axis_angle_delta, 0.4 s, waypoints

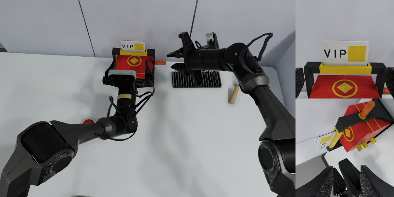R 493 -95 235, 44 67 -60, -51 -37 -78, 33. L 508 43 190, 100 -1 0, -1 -100 2, 99. Camera 11 -37 827, 50 2 -87, 5 -100 0

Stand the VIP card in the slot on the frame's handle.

done
